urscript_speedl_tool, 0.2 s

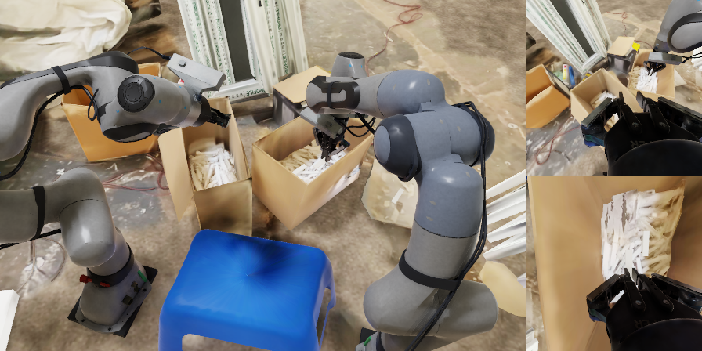R 198 1048 941, -11 97 -20, -67 7 74, 14. L -113 769 828, 36 71 60, 86 0 -51, 36. Camera 1184, 0 77 64, 100 0 0

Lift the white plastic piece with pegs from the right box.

speedl(in_tool([0.070, 0.007, -0.229, 0.00, -0.01, -0.02]), a=5) # right
rq_move(255) # right
speedl(in_tool([-0.001, 0.002, 0.000, 0.00, 0.00, 0.00]), a=5) # left
rq_move(152) # left
